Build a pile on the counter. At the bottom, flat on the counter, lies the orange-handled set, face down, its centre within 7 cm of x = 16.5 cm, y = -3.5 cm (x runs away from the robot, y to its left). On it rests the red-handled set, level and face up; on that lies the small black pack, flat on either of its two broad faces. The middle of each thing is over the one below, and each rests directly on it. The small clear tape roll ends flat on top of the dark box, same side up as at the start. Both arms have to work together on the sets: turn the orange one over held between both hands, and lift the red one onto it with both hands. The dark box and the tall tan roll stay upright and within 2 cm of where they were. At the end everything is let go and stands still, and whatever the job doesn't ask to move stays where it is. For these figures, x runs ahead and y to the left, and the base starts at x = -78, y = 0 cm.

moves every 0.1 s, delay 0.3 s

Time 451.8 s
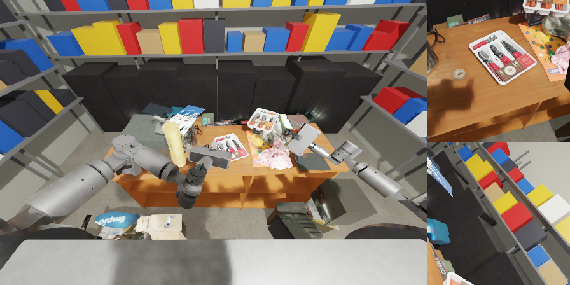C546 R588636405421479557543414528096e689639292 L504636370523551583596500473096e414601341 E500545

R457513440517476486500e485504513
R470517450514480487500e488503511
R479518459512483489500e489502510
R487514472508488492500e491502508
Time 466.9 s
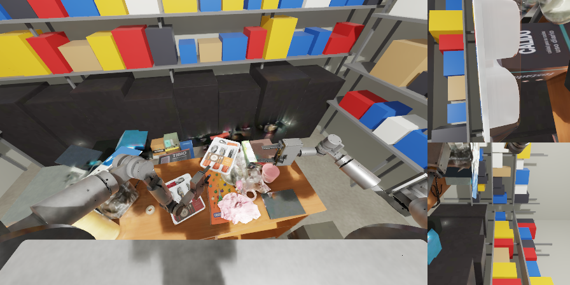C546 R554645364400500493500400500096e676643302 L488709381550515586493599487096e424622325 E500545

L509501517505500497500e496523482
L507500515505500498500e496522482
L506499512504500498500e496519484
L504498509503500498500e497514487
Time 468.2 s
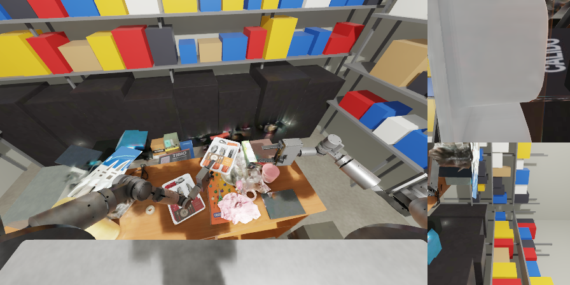C546 R554645364400500493500400500096e676643302 L495709394550501586500600499096e421638313 E500545

L500499501500500500460
L500499500500500500478
L500500500500500500484
L500500501500500500484
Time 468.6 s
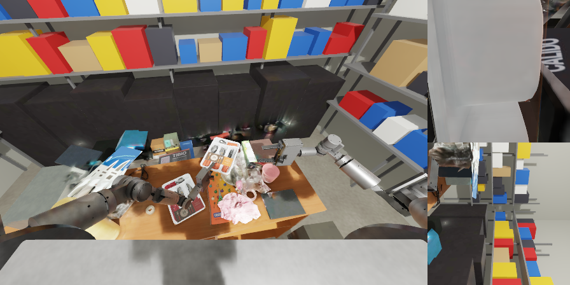C546 R554645364400500493500400500096e676643302 L495710393550500586500600500040e421638313 E500545

L500499500500500500484
hold
hold
hold
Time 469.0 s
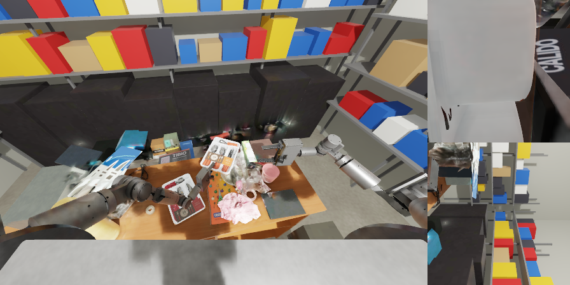C546 R554645364400500493500400500096e676643302 L495710394550500586500600500037e421637314 E500545

hold
L501483501
L501465501
L502456504
L502457504
L501474503
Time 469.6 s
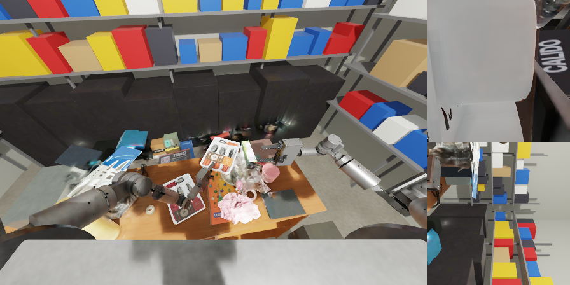C546 R554645364400500493500400500096e676643301 L495703393551501586500600499037e421631319 E500545

L501492502
hold
hold
hold
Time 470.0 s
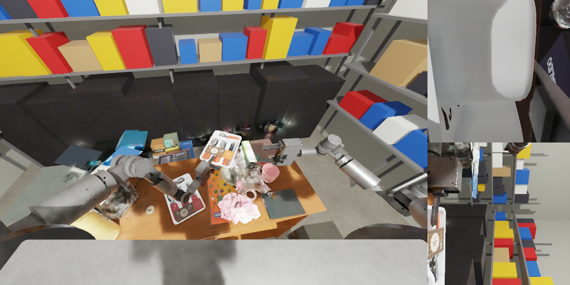C546 R554645364400500493500400500096e676643302 L495692394550501586500600499037e422619328 E500545

hold
L500499500e499500500
L499496501501502500490e496497504
L499492503502506501490e493492509
L498487504503508502490e488486515
L496484503503510502490e484483518
L495481502502512501490e481479520
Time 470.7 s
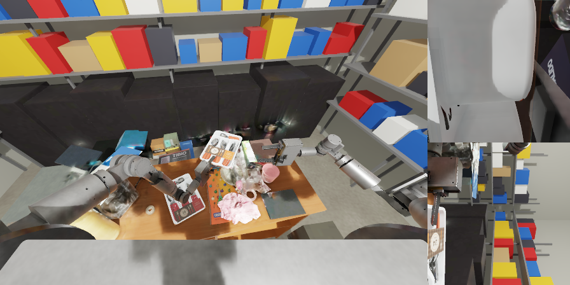C546 R554645364400500493500400500096e676643302 L495691394554500584499600501037e420618331 E500545

L492479501502513502490e478475522
L490477497502514502490e475472522
L487475493501515502490e473470522
L484474489500516502490e471467521
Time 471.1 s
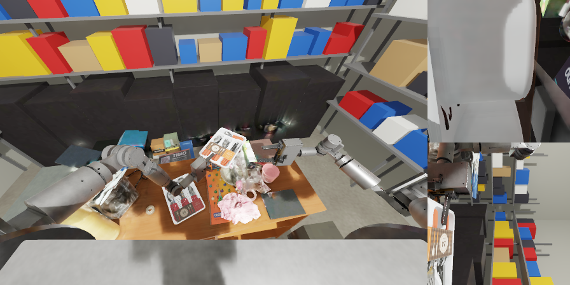C546 R554645364400500493500400500096e676643302 L494684394569499573496600505037e412609338 E500545

L482473486500516501490e469467519
L480471481499515500490e468467516
L478470476498515500490e467465514
L478470474498515500490e467466511
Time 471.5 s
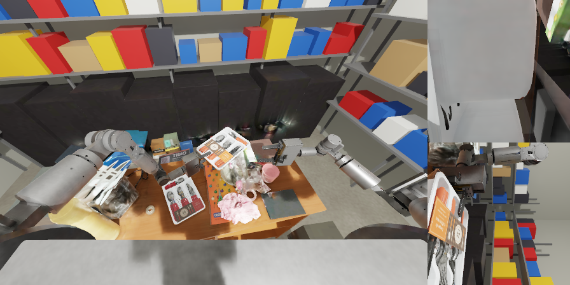C546 R554645364400500493500400500096e676643302 L488674388585501553495600506037e400596347 E500545

L478471472498514500490e469469508
L479470470497513499490e470470506
L479470470497513498490e471473504
L481473472498511498490e474476502
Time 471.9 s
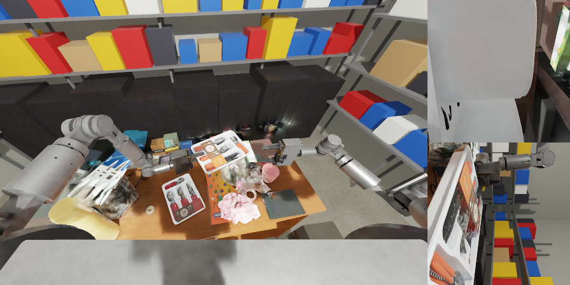C546 R554645364400500493500400500096e676643302 L479662375595502532496600504037e386583352 E500545

L484477474498509499490e478480501
L487480479499508499490e482483500
L490485485499506499490e487488500
L494491491499503499490e493493500
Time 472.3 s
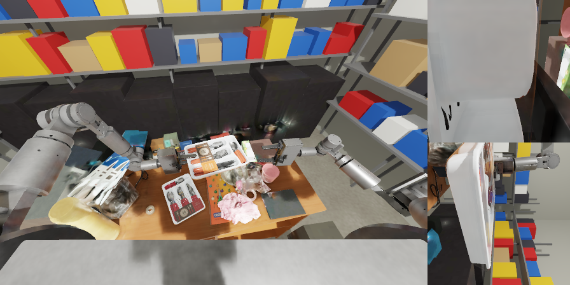C546 R554645364400500493500400500096e676643302 L471651362599501515498600501037e376573353 E500545

L498496497e497497500
hold
hold
hold
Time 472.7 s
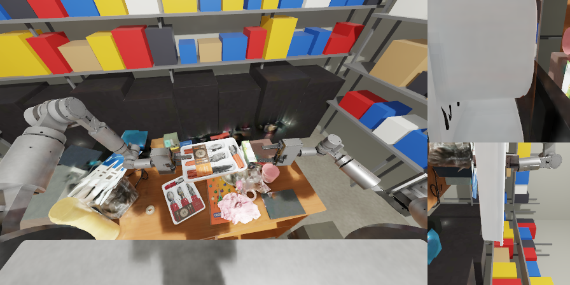C546 R554645364400500493500400500096e674644303 L468647357600501509499600500037e372569353 E500545

hold
R476503502499500501500e486504508
R423507502499499501500e454512528
R385505494500497500500e431512541
R408499488501496500500e443505532
R459497491e474500514
R492499497
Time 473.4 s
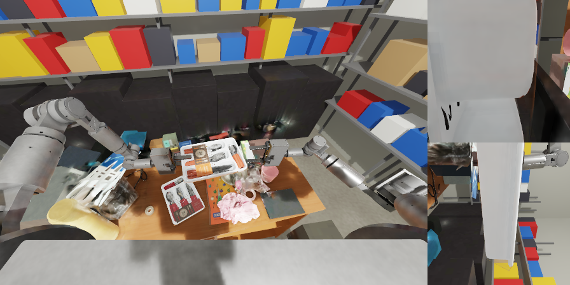C546 R526647364400500493500400501096e663646309 L468647357600500509500600500037e371569353 E500545

hold
hold
hold
R500499500500500500460
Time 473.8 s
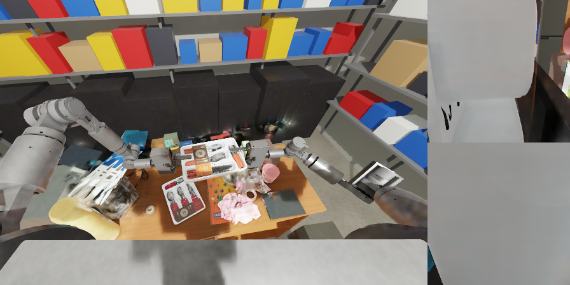C546 R515647362400500490500400500096e652647315 L468647357600500509500600500037e372569353 E500545

R500499500500500500460
R500500501500500500460
R500500501500500500460
R500499500500500500478
R500499500500500500485
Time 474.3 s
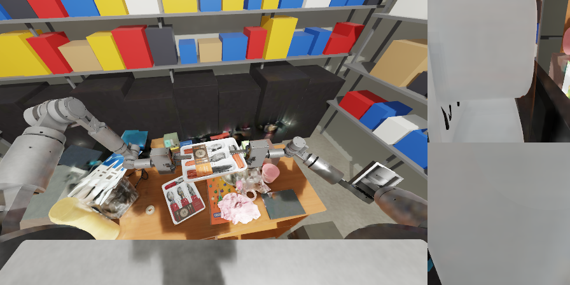C546 R515647362400500490500400500043e652647315 L468647357600500509500600500037e372569353 E500545

R500500500500500500485
R500500500500500500485
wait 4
R500499500522500502490 L500500500522500502507
R500499500544500504490 L500500500544500504500
R500500500548500505490 L500500500548500505500
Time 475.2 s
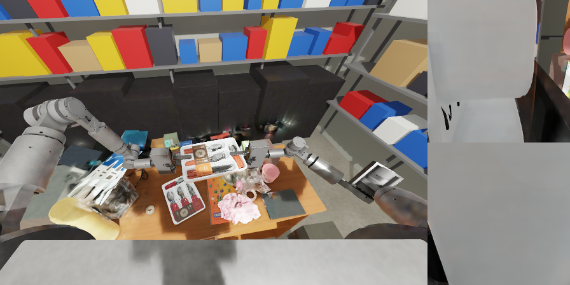C546 R515647362400500490500400500037e652648315 L468647357600500509500600500037e372569353 E500545

R499499500548500505490 L500500500548500505500
R499499500548500504490 L500500500548500504500
R500499500548500504490 L500500500549500504500
R500499500549500505490 L500500500549500504500
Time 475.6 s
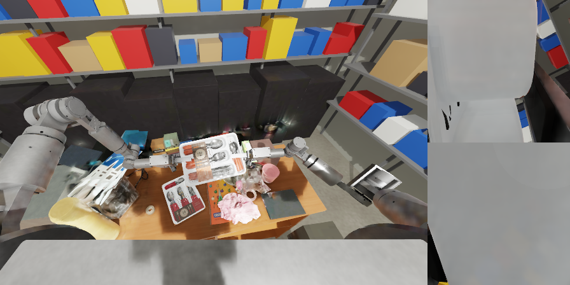C546 R516647362400500490506425434037e650650313 L468647357600501509493575566037e373569353 E500545

R499500500548500505490 L500500500548500504500
R499500500548500505490 L500500500548500505500
R500499500548500505490 L500500500548500505500
R500499500548500504490 L500500500548500504500
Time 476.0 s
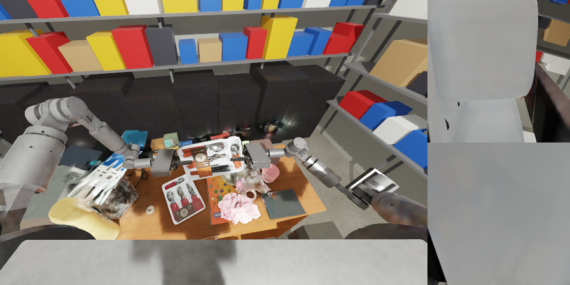C546 R516647362400500491509492401037e647652310 L468647357600500509491507599037e374569353 E500545

R499499500548500504490 L500500500548500504500
R499499500548500505490 L499500500548500504500
R500499499548500505490 L499500500548500504500
R500499499549500504490 L500500501548499505500
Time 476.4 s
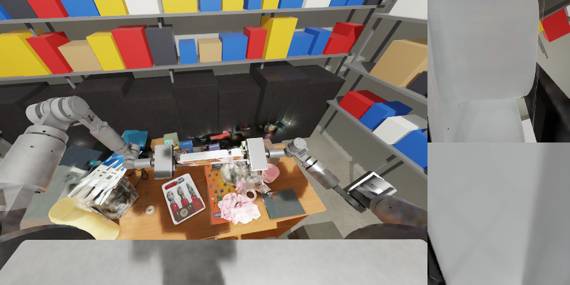C546 R516647362400500491507564423037e644654308 L468647357600500510493436576037e376568353 E500545

R500500500548500504490 L500500501548499505500
R500500500526500503490 L500500500527500502500
R499500499504500501490 L500500500505500500500
hold
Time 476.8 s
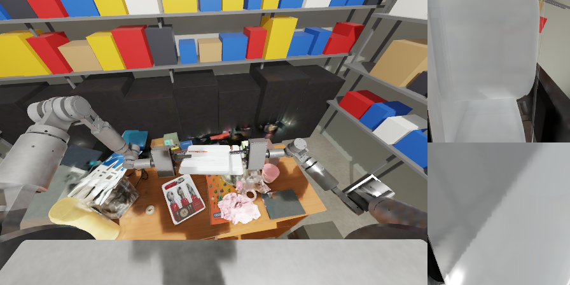C546 R516647362400500491502598480037e643656307 L468647357599500510498402520037e377568353 E500545

hold
L500500500500500500540
L500500500500500500540
L500500500500500500536
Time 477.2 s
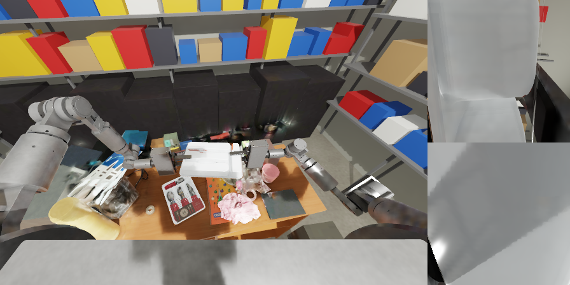C546 R516647362400500491500600493037e642656306 L468647357599500510499400507037e378568353 E500545

L500500500500500500519
L500500500500500500505
hold
hold
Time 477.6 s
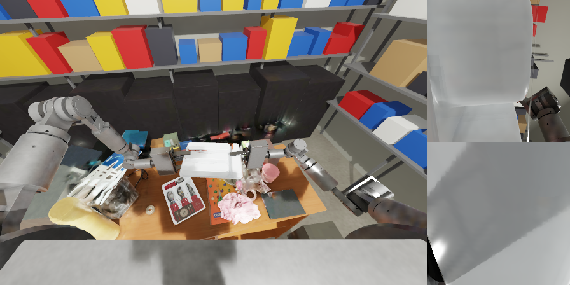C546 R516647361400500491500600493037e642656306 L468647357599500510499400507093e378568353 E500545

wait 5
R519500503e508500496
R563501508e525501483
R595501510e538501474
R579500506e532499479
R535500503e514499490
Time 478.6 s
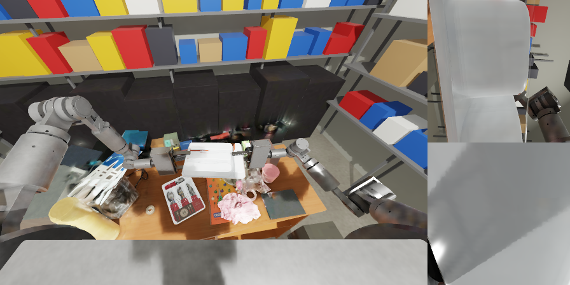C546 R527647362401499490500600493037e646656303 L468647357599500510499400507096e378568353 E500545

R506501500
hold
hold
hold
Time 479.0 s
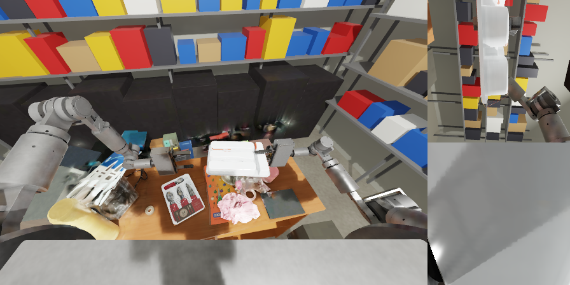C546 R548647364400500491500600492037e654657297 L468647358599500510499400507096e378568353 E500545

L500502500500500501500e501499500
L502507498499501503500e502499500
L503514496498502505500e502500500
L504521494498503507500e503501500
L505529492497503510500e505502500
L505535491497503512500e506502500
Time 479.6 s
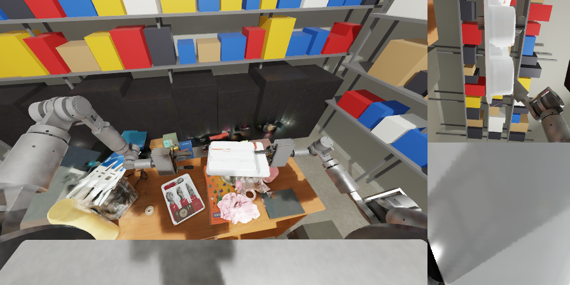C546 R547647364400500491500600492037e654657297 L468649357600503509502400508096e378568353 E500545

L503538490497504514500e507502500
L500544489497504516500e507502500
L498547490497504517500e508504499
L495550491497504518500e509505499
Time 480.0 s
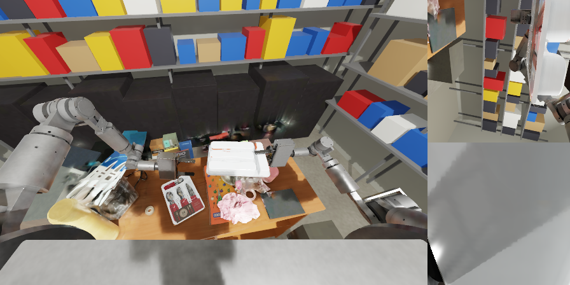C546 R547647364400500491500600492037e654657297 L470666353597523503523403512096e381569353 E500545

L491551493499503519500e510504499
L486551496500502521500e510504499
L482550499500501522500e510504499
L479548503502501521500e510505499
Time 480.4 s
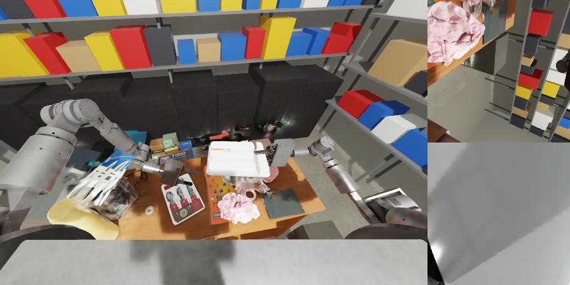C546 R547647364400500491500600492037e654657297 L467688349587549497549414513096e384571353 E500545

L476546506503500521500e511506498
L473541510504499521500e511505498
L472536515506498521500e511505498
L471531520507498520500e511505498
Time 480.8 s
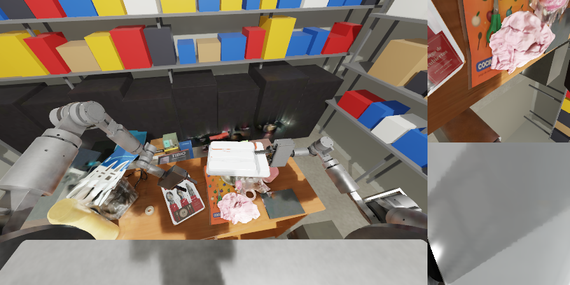C546 R547647364400500491500600492037e654657297 L457710351565576498575435511096e389573352 E500545

L471525523508497519500e510505498
L472519526509496518500e510505498
L472514527510496517500e510505498
L476508527510496515500e507505498
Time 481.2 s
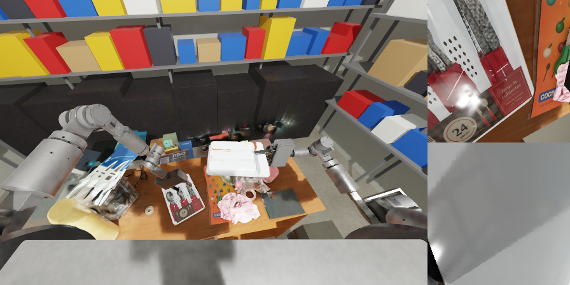C546 R547647364400500491500600492037e654657297 L445723358541591507590458509096e393575352 E500545

L477503527510496514500e508505498
L479499528511496512500e508504498
L483496526511496510500e507504498
L485494524510496509500e507504498
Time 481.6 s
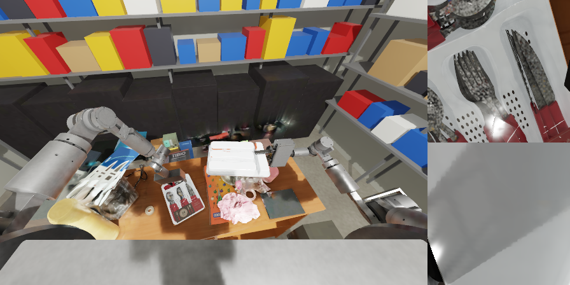C546 R547647364400500491500600492037e654657297 L431728372513596526598484511096e397578350 E500545

L488493521509497508500e506503498
L491493517507497506500e505503498
L493494513506497505500e504502499
L495494510505498503500e503501499
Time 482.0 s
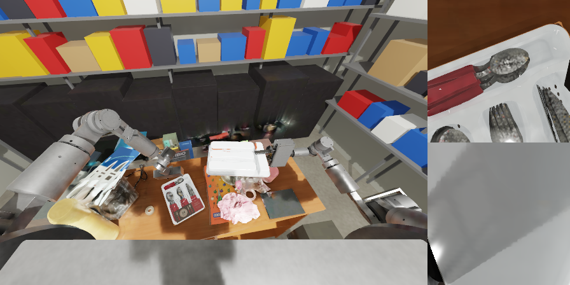C546 R547647364400500491500600492037e654657297 L425726382499592539599495515096e400579350 E500545

L498497504e501500500
L499499502e500500500
hold
hold
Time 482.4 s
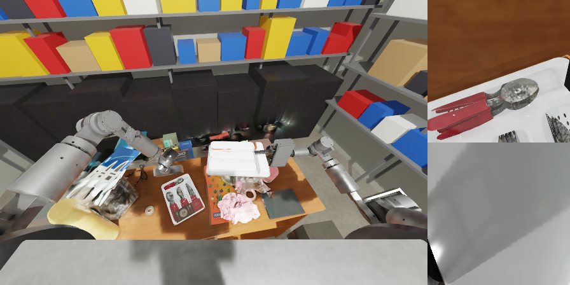C546 R547647364400500491500600492037e654657297 L422724387492588547598499518096e401580349 E500545

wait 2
L500503502e502503499
L500513506500499501500e501514498
L500525511e499527497
L499534515499498501500e498536495
L497536517e497540493
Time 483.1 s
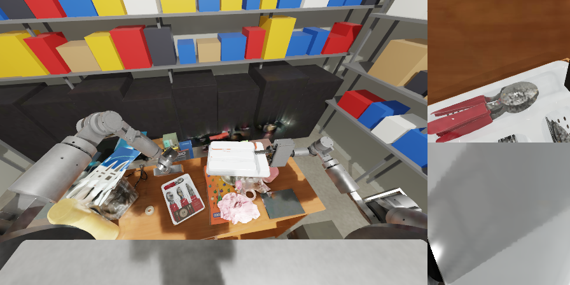C546 R547647364400500491500600492037e654657297 L422726389491588547598500518096e401584349 E500545

L496537517500498499500e495541491
L494533515e495538490
L494525511500498500500e496530491
L496515507e498518494
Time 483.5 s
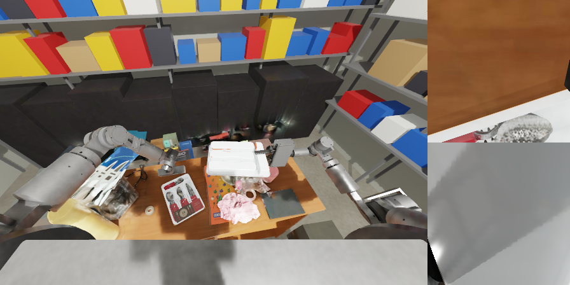C546 R547647364400500491500600492037e654657297 L421741397490588546598500521096e401598346 E500545

L498506502e499507497
hold
hold
hold
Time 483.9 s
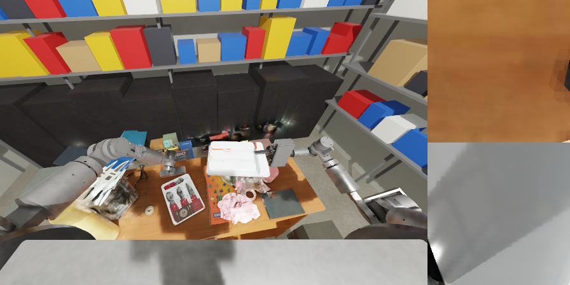C546 R547647364400500491500600492037e654657297 L420748400489588546597500522096e400608343 E500545

hold
L505499496500501500500
L509499492
L510500490501502500500
L510500490
L511499490500502500500
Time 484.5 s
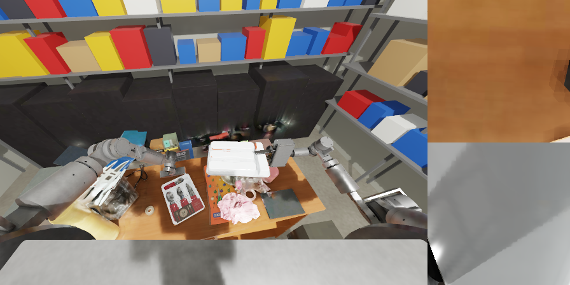C546 R547647364400500491500600492037e654657297 L421748399490588546598500522096e400608343 E500545

L511499490
L510499491500502500500
L506500495
L506500494
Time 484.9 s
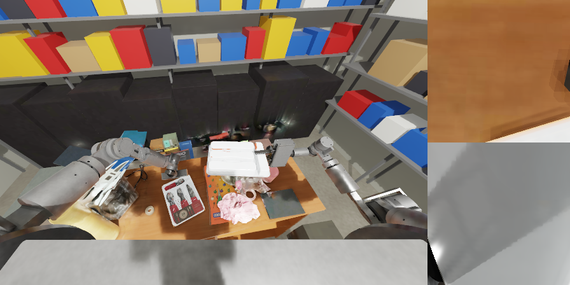C546 R547647364400500491500600492037e654657297 L426748394491588547598500520096e405607342 E500545

L508499490500501500500
L509499488
L509500489500502500500
L509500489
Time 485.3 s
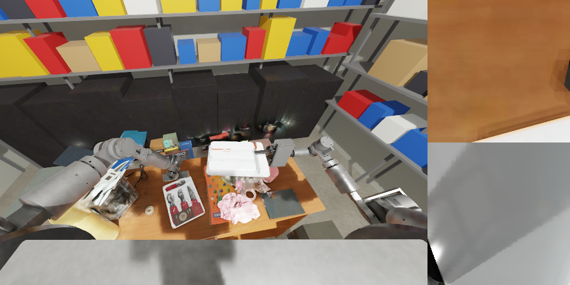C546 R547647364400500491500600492037e654657297 L428748392491588547598500518096e407606342 E500545

L509500489500502500500
L509500489
L505499493
L505499492500502500500
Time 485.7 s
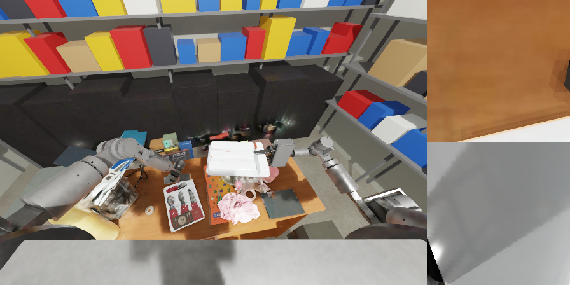C546 R547647364400500491500600492037e654657297 L432748387493588547599500516096e410605341 E500545

L507500489
L507500488
L507499488500502500500
L508500487
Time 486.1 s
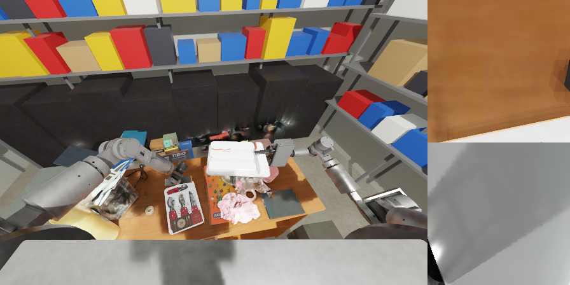C546 R547647364400500491500600492037e654657297 L435747383494588548599500514096e413605340 E500545

L508500487
L507500487499501500500
L504500492
L503499493500501500500
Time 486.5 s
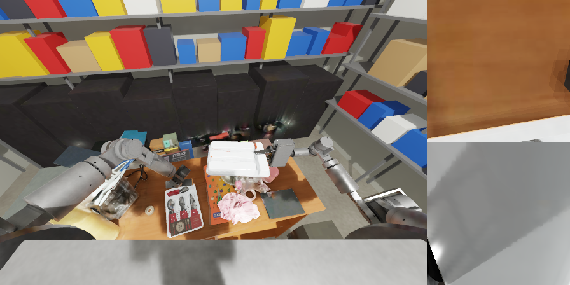C546 R547647364400500491500600492037e654657297 L438747378494587548599500513096e415604339 E500545

L505499489
L506500486500502500500
L505500486
L505500486
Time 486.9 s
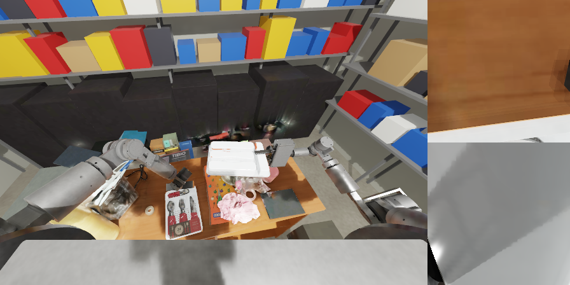C546 R547647364400500491500600492037e654657297 L440747373495588548599500511096e417604338 E500545

L505500486500502500500
L505500486
L503500492
L502500492
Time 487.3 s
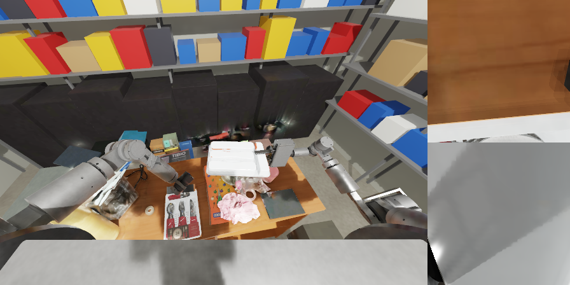C546 R547647364400500491500600492037e654657297 L441747369496588548600500510096e419604337 E500545

L502500487
L503500485500501500500
L503500486
L503500486499502500500
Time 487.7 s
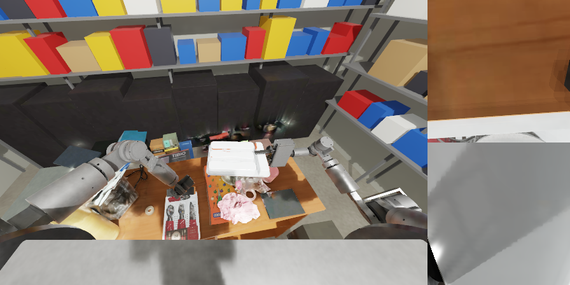C546 R547647364400500491500600492037e654657297 L442747364496588548600500509096e420605336 E500545

L503500485
L502500485
L501500491
L501500492
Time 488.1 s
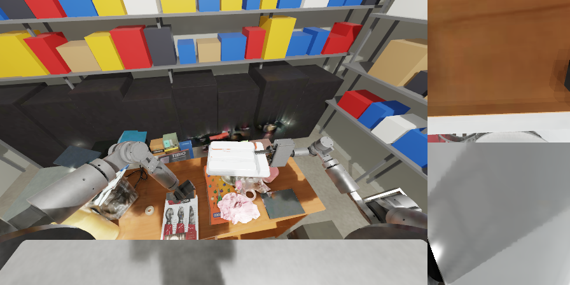C546 R547647364400500491500600492037e654657297 L444747358497588548600500507096e422605335 E500545

L500500488
L500500485500501500500
L500500485
L500500485
